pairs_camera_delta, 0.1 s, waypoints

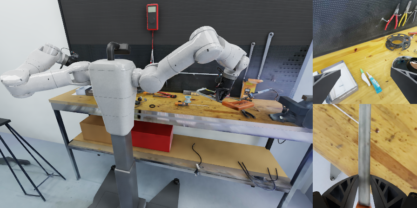R 402 -20 885, -13 83 54, 92 -10 38, 17. L -541 -257 1097, 53 27 81, 77 25 -59, 90. Camera 443, 0 -91 -41

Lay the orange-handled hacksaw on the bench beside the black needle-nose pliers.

R: position x=+7 y=+32 z=+15 rotation rx=-2.8 ry=-1.6 rz=+6.6 grip=-17
